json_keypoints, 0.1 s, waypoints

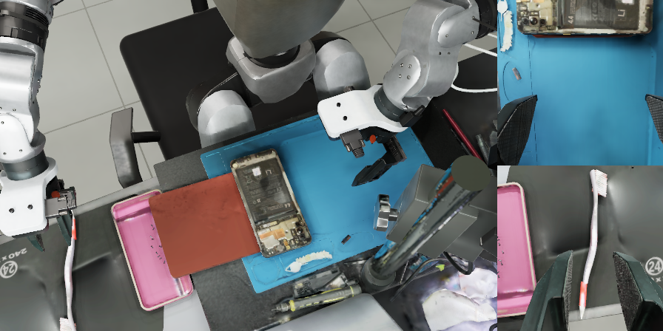R 124 -427 73, 52 -15 -84, -28 -96 0, 29. L 199 -41 87, -8 -41 -91, -98 17 1, 82. Camera 466 -331 766, -41 22 -89, 48 88 0
{"right": {"points": [61.6, -408.6, 174.1, 131.1, -403.3, 73.3, 117.1, -450.6, 73.3]}, "left": {"points": [209.5, 8.4, 196.5, 149.4, -31.7, 88.0, 249.5, -49.5, 86.8]}}

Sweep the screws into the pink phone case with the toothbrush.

{"done": true}
